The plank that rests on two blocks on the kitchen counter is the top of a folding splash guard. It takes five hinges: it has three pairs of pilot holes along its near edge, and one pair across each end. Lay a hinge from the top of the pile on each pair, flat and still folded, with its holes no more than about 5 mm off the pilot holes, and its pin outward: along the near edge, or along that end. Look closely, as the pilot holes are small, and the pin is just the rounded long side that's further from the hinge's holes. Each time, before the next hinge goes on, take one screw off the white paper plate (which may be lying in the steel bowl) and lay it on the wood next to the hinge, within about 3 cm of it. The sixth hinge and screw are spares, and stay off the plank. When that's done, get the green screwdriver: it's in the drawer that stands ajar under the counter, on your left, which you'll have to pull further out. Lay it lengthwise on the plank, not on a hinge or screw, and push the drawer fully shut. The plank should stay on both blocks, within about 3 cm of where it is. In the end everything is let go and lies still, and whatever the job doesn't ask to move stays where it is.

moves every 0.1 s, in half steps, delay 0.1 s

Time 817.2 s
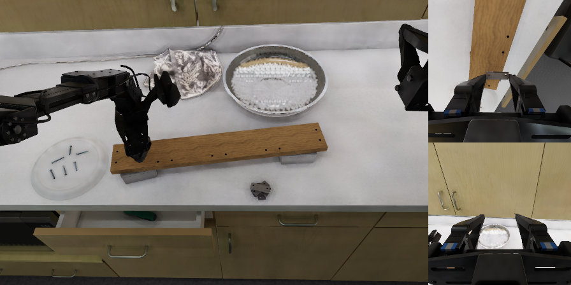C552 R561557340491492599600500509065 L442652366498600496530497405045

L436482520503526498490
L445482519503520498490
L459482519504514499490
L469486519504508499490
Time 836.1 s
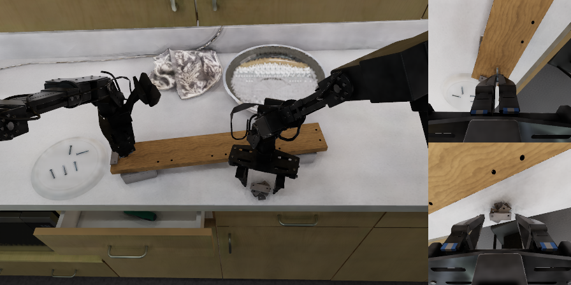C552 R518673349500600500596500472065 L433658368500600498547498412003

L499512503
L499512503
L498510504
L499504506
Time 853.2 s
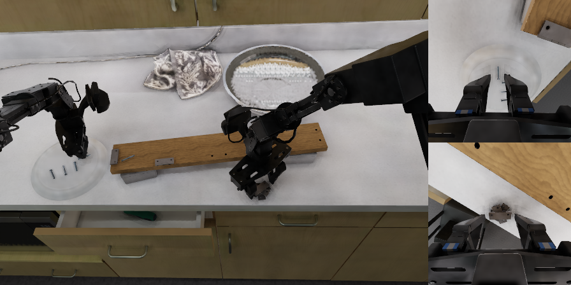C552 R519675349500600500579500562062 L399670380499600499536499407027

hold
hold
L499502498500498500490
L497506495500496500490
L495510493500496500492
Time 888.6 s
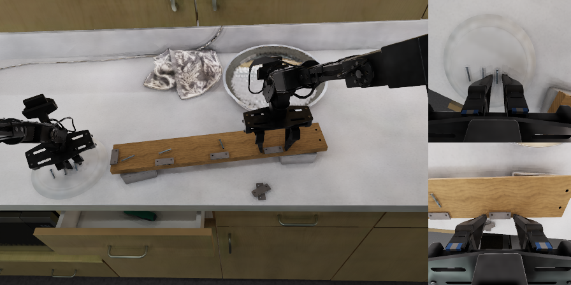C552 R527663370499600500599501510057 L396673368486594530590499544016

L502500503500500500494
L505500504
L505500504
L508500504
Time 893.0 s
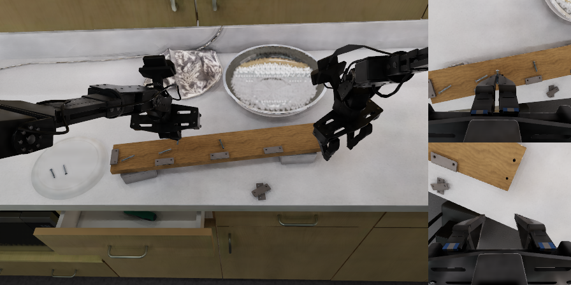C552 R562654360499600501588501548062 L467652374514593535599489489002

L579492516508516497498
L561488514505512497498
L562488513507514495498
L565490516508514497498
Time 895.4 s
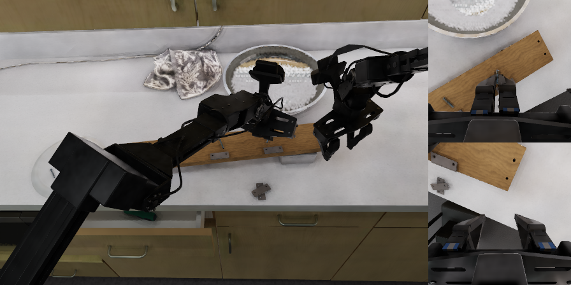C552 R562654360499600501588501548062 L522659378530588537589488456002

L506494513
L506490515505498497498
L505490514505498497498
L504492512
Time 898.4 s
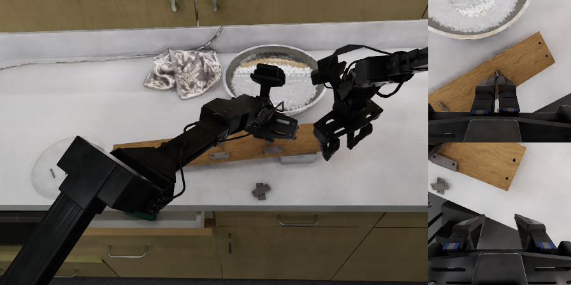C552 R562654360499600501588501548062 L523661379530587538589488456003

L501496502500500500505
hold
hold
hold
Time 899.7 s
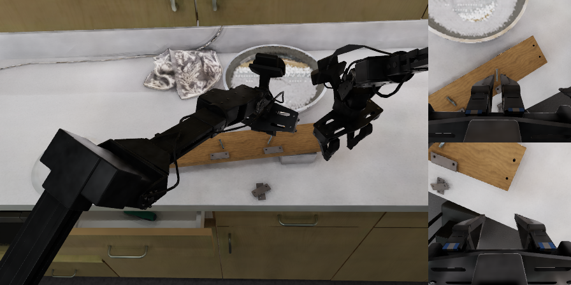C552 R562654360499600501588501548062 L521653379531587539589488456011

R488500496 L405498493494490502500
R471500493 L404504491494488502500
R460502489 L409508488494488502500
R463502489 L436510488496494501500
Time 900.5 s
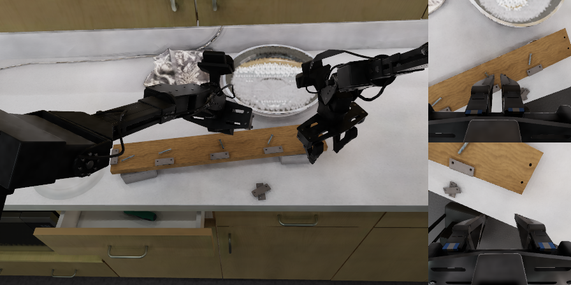C552 R552654358499600501589500546062 L496650376525589538594487469011

R439504482 L430514490492486503500
R433504481 L424516485492484503500
R421504477 L416514481492482503500
R437504480 L432514486494486502500
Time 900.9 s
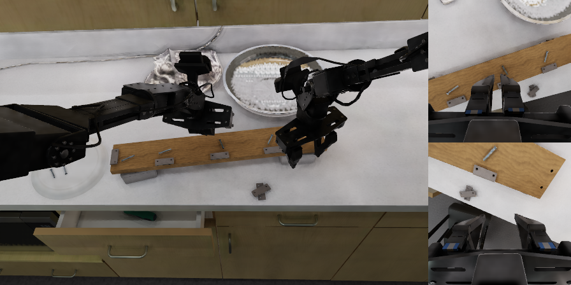C552 R541654355499600501589500546062 L484650375521590537597487478011

R441506482 L430516487492486503506
R441506485 L424516482492484503506
R429508481 L415516479491482504500
R440506488 L431518485493486505500
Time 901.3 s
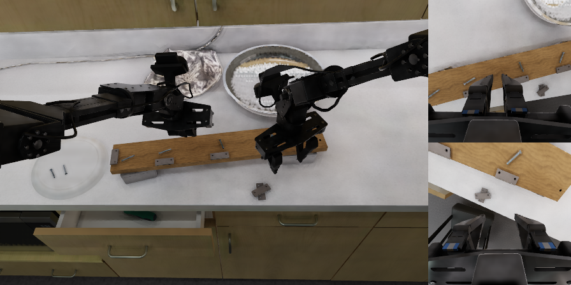C552 R531654352499600501589500547062 L473650373517591537598487487016

R454520490 L431518485493486505500
R464534491 L426518481492484503500
R462542490 L415518479491482504500
R468532493 L431518485492486503500
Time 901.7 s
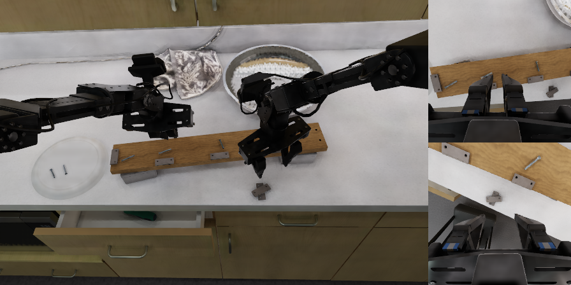C552 R523656350499600501588500547062 L461650372512592536599488496017

R477534494 L430518480492486503500
R487542499 L425520477492484503500
R492550498 L415520476492482503500
R492538498 L431518482492486503500
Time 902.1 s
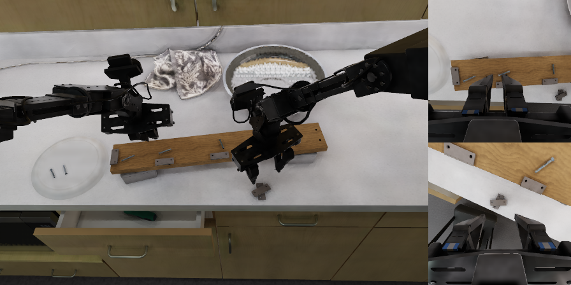C552 R521661350499600501588500547062 L449649371508593536599489505017

R492534496 L433520481493486505505
R492536498 L427520475492484503505
R492540498 L416520473492482503500
R493532497 L432520479492484503500
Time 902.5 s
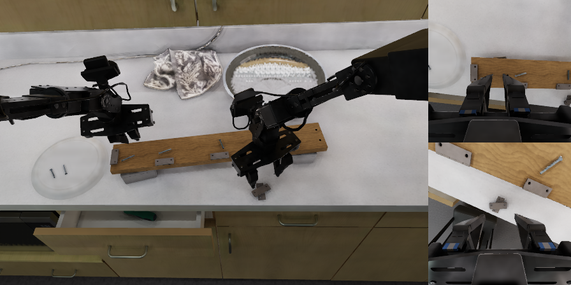C552 R520666350499600501588500547062 L438649369504594535598491515021

R493528497 L434520478493484505500
R492530498 L431520475492484503500
R493532497 L418520474492482503500
R493528497 L432520476492486503500
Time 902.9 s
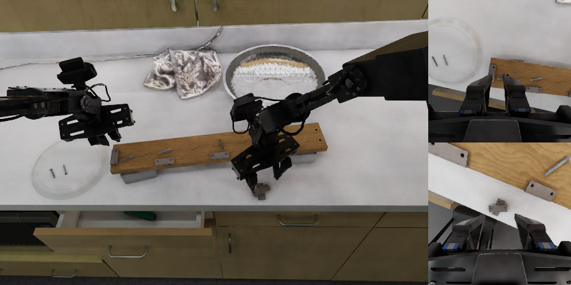C552 R520669350499600501588500547062 L427649368499594534597492524021

R494524495 L432522476492484503500
R493524497 L431522475492484503500
R494528495 L417522472492482503500
R494524495 L433522474494486502500
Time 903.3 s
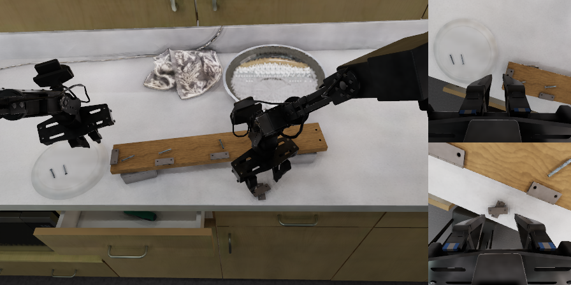C552 R520672350499600501588500547062 L415649367494594533594494534021

R494522495 L436520474494484502505
R493522497 L433522474494484502505
R493522497 L421520474493482505500
R493520497 L434520475494486502500
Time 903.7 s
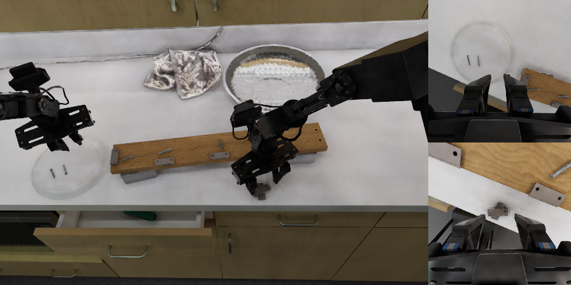C552 R520674350499600501588500547062 L403649365490594532590495542025

R494520495 L434526475494486502500
R494520495 L431528478494486502500
R492520496 L421530477495486503500
R494516495 L441534478494488502500
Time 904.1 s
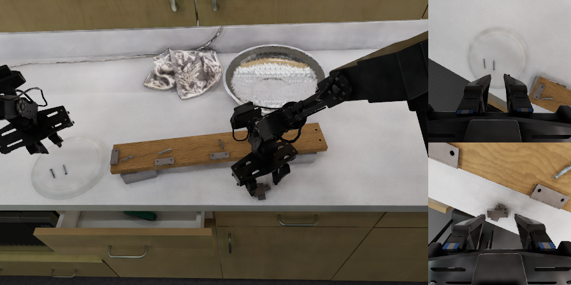C552 R520675350499600501588500547062 L391648363485594532587497550025

R493514497 L464564479493492500500
R495512496 L481584484494494499500
R495512496 L486592483494496499500
R495512496 L484582484493496500500
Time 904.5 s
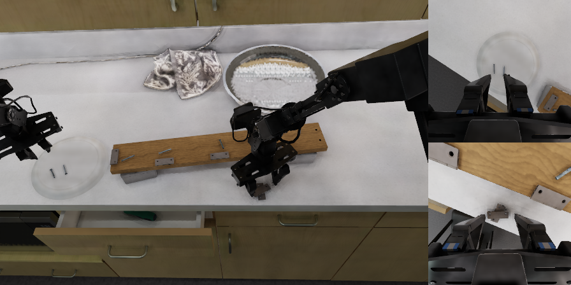C552 R520676350499600501588500547062 L385654363482593531584497554025

R495512496 L487564482492496498500
R495508496 L495558482492498498500
R498506497 L499558484493498497500
L499558481493498497500
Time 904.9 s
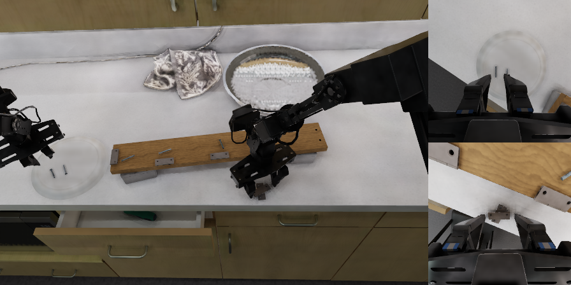C552 R520677349499600501588500548062 L383660363482593531583498556025

L501556480493498497500
L501550480494500499500
L499546481494500499500
L498548480492500498500
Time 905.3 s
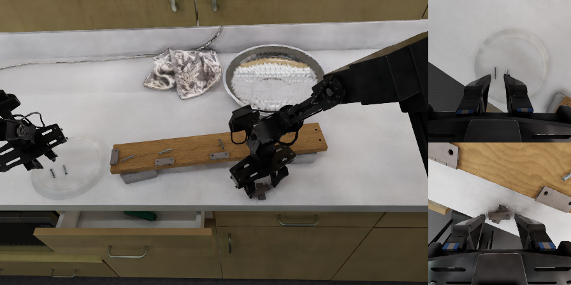C552 R520677349499600501588500547062 L383664363482593531583498556025

L501550477492498498500
L501548480492498498500
L501542480493500497500
L501536480493500497500
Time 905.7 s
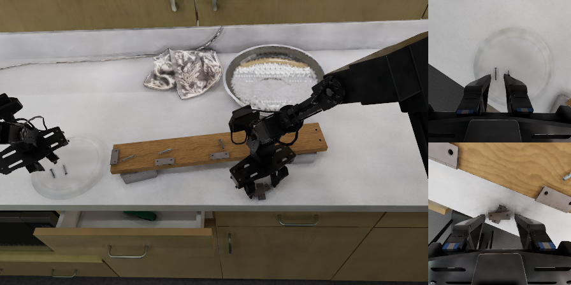C552 R520677349499600501588500547062 L383666363481593531583498556025

L501534480493500497500
L501534480492500498500
L501534480492500498500
L500524483494500499500
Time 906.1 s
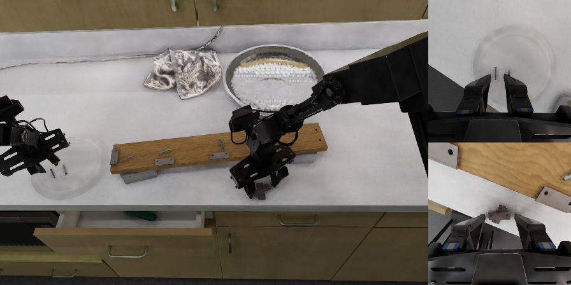C552 R520677349499600500588500547062 L383668362482594530583498556025

L500514490
L499508491
L500506493
L502504496
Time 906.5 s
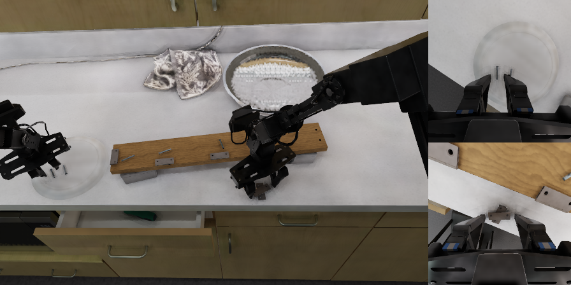C552 R520677349499600500588500547062 L383670361482594529583499556025

L502504496
L502502496
hold
hold
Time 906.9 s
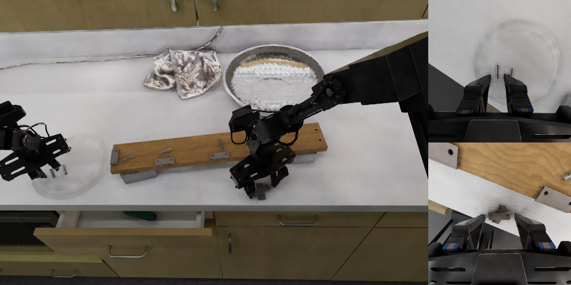C552 R520677349499600500588500547062 L383670361482594528583499556025

hold
hold
R500500500499500498472
R502500499497500499472
R498498501500500500484
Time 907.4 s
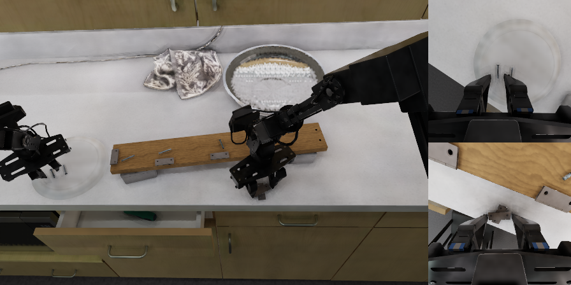C552 R520677349500600500588500547048 L383671360482594528583499556025

R500500500500500500490
R498500501500500500490
R500500500500500500490
R500474500
R500450500
R499412503501484502490
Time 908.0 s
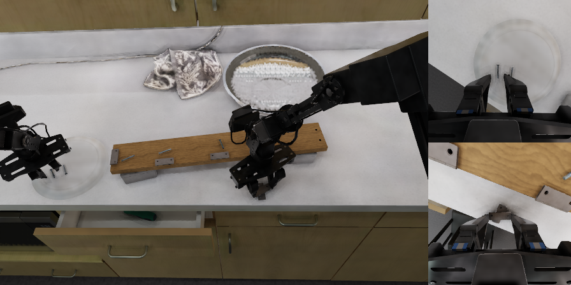C552 R520676349500600499588500547045 L383671360482594528583499556025

R501388504501470502490
R514396510501460502490
R524412517501456502490
R541436527500456500490
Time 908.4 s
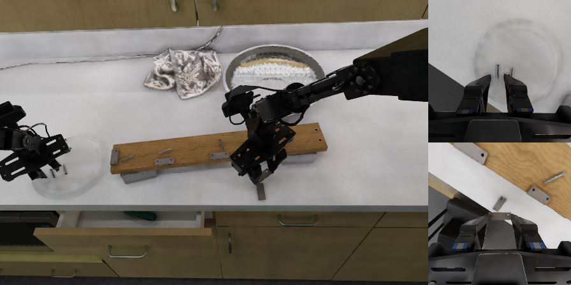C552 R520661351499600499576501564045 L383671360482594528583499556025

R553448541501458502490
R558460552504460502490
R558466559504460502490
R558474559504460502490
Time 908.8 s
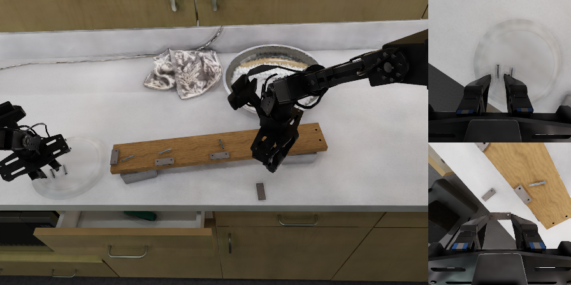C552 R529655356500600498555502584045 L383671360482594528583499556025

R558480559504458502490
R560488555501458502490
R561496553501458502490
R563498551500458500490
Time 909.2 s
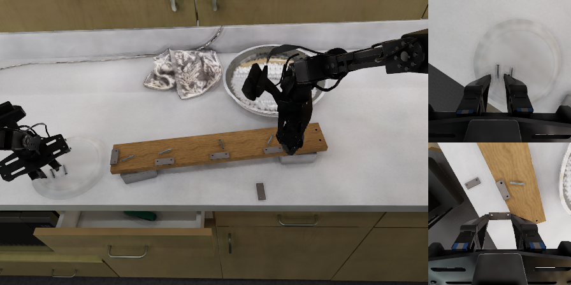C552 R538652367499600499528501596045 L383671360482594528583499556025

R563500551500460500490
R561498550498464501490
R556498546499470503490
R549498539501476502490
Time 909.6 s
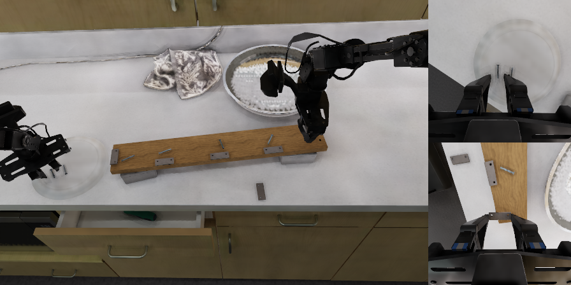C552 R548652375499600499502501600045 L383671360482594528583499556025

R532498524501486502490
R524502520500492500490
R523504518
R523504518498498501490
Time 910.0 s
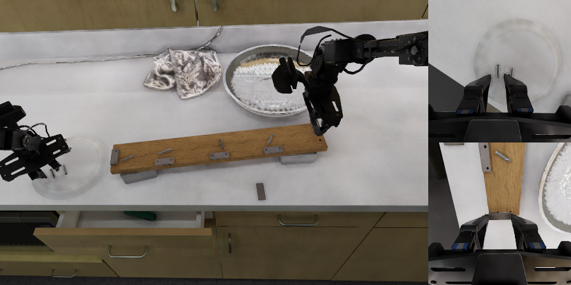C552 R554653380499600499492501600045 L383671360482594528583499556025

R523502516
R522502514501500502490
R516502513
R512504511
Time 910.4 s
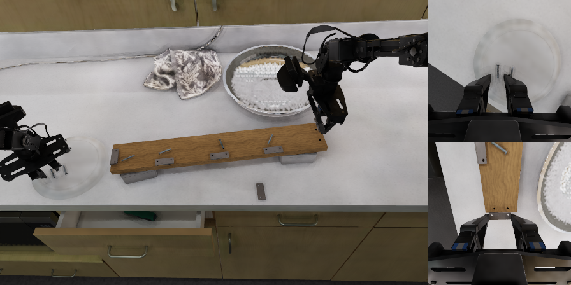C552 R557654382499600499490501600045 L383671360482594528583499556025

R510508508
R509510506
R506504505
R505500504
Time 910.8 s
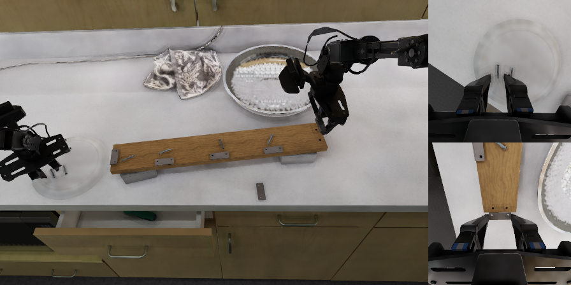C552 R558656383499600499490501599045 L383671360482594528583499556025

R503498505
R502498503
R504498502
R504498502
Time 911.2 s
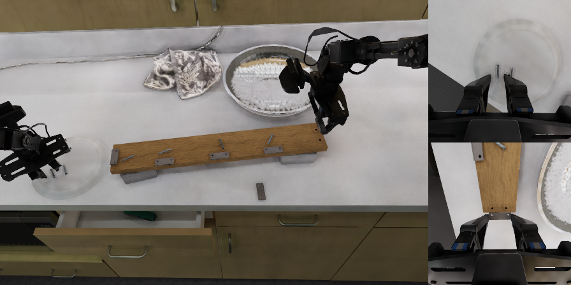C552 R558656383498600499490501600046 L383671360482594528583499556025

R504498502
hold
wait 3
R499508498 L500506500500500500492
R499518496 L499514498500500500492
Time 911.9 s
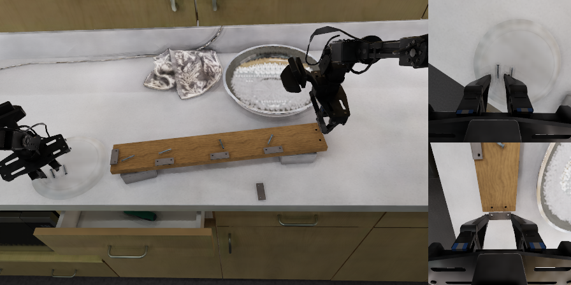C552 R558656384498600499491501600046 L383671360482594528583499556024

R501518494 L500512500500500500495
R500522490497498499490 L501518497
R502524489 L501520497
R501524487 L501518497
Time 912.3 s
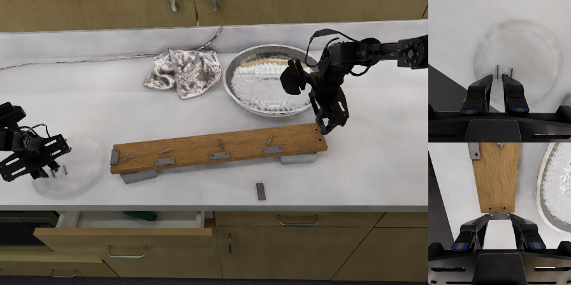C552 R558657384498600500490499600046 L383671361482594529583499556018

R500522490 L500516500
R500522490 L499518503
R500518490 L499518503
R500518490 L500512500
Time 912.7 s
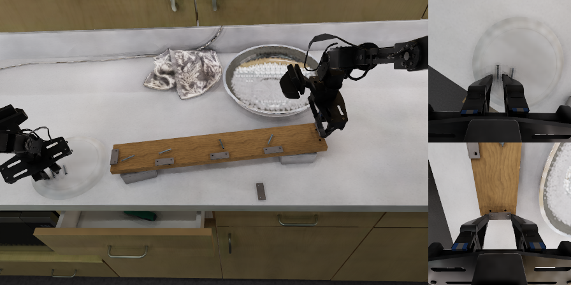C552 R558660384498600500490500599046 L383673360482594528583499556018

R500518490 L500510500
R500514490 L500510500
R502510492 L500508500
R502508492 L500508500
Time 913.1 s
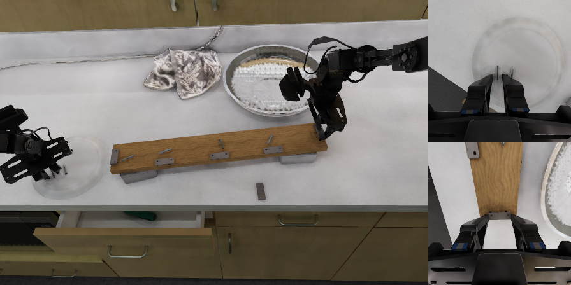C552 R558662384498600500490500600046 L383673361482594529583499556018

R502508492 L500508500
R502508492 L500508500
R502506492 L501508497
R500506493 L501508497
R501504494 L501508497
R501504494 L502506499
R501502494 L501508497
L501508497
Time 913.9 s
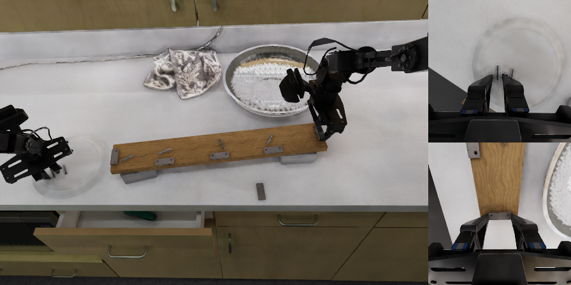C552 R558662383498600499490501599046 L383673361482594529583499556018

L501508497
L501508497
L501508497
L501508497
L501508497
L501508497
L501508497
R498500501500500500514 L501502497
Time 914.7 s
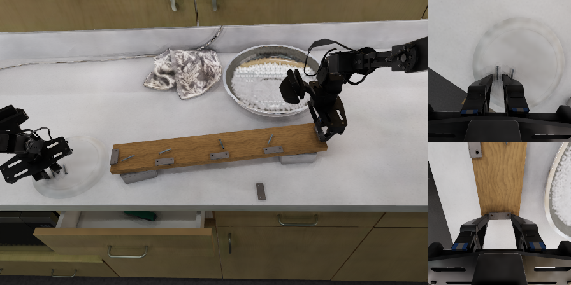C552 R558663383498600499490501599046 L383673361482594529583499556018

R498500501500500500513 L501498497
R499500503500500500509 L501498497497500499490
L501498497497500499490
L503498501500500500495
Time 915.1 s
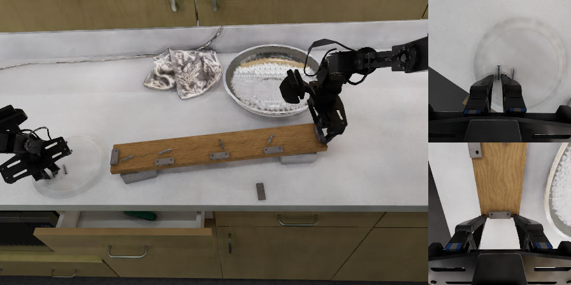C552 R558663383498600499490501599057 L382673360482594528582499557011

L507500503
L507498503
L507498503
R499478503 L508500502500502500492
R501458502 L506500501500502500492
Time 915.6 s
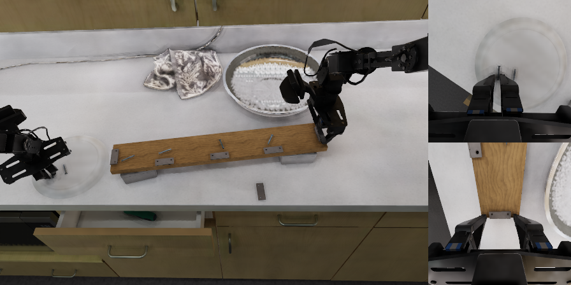C552 R558663382498600498490502599057 L382673360482594528582499557005

R517438493502510499500 L506500501
R532418487504518499500 L504500499
R538426478503520501500 L504500499
R552446469502524499500 L504482499
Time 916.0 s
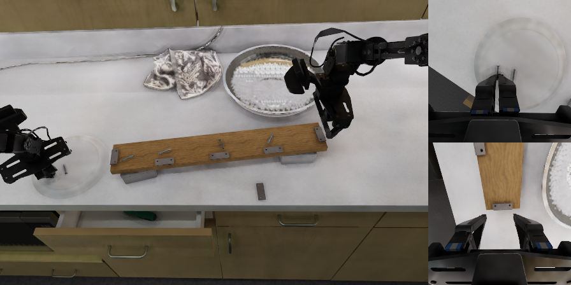C552 R561654381498600498496502600057 L382673361482594528582499557002

R561464458502530499500 L503464498
R559474459502528499500 L501452502
R560480461503526501506 L500428507
R559486459502526499506 L503414505503502501498
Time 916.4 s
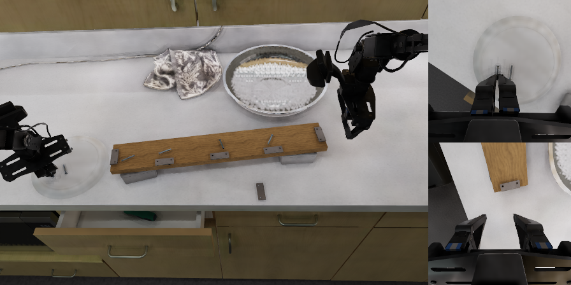C552 R571649374498600498512502599058 L384669360483595527583499556002

R558490457502528499500 L506404505502504499498
R540490470502518499500 L503430505
R538490471502516499500 L528450505503504498498
R542494466500518500500 L551458506503508498498
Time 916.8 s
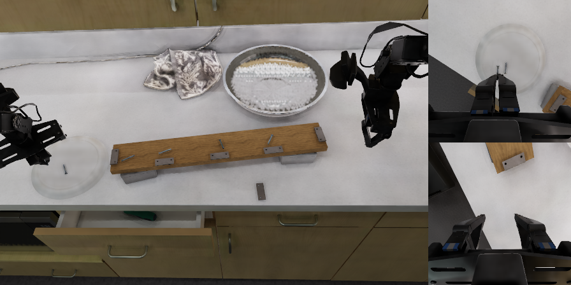C552 R581648368499600499526502597062 L386658360484595528584498554002

R551494462502522499500 L570454510503514498498
R540494470502518499500 L550462509502512499498
R528494478502510499500 L549474507503512498498
R521494481 L555484506505516497498
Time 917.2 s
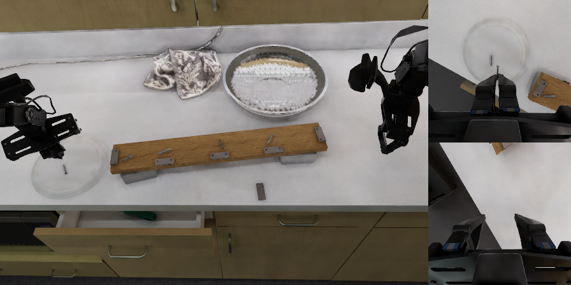C552 R589648363499600499536501593062 L397653362488595529588497547002

R521496478 L570484510505520497498
R519496482 L556484510505514497498
R512496486 L556486510505514497498
R509494489 L558486511507518495498
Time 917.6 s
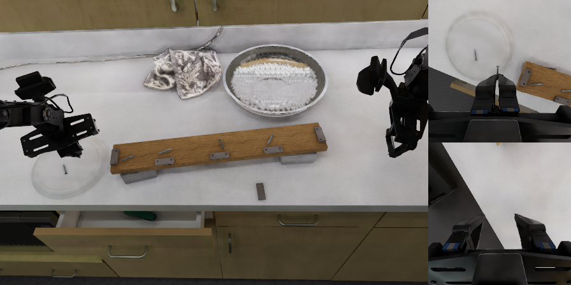C552 R592648361499600499537501593062 L409653362493595531592494538002

R509494489 L571488511507522495498
R508496490 L556486510505516497498
R504496492 L556486510504514499498
R501496494 L558486511506516501498
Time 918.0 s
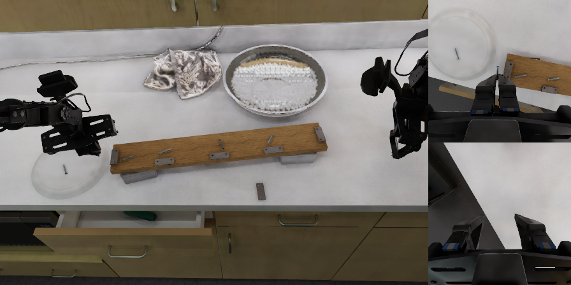C552 R593648360499600499537501593062 L420653363499594533596491527002

R498496494 L574488512507520503498
R499496496 L557486512504516502498
L557488512504516502498
L558488513505516504498
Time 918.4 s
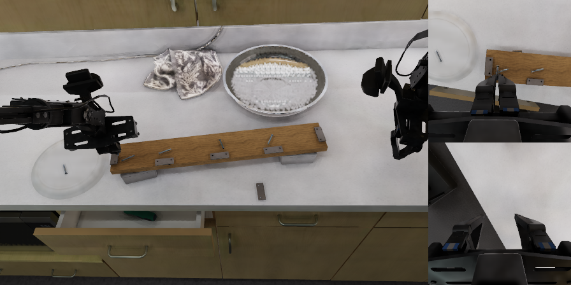C552 R593648359499600500537501593062 L432652364502594534598492516002

L570490517507518503498
L556492514504514502498
L555494516506514501498
L559498515506516501498
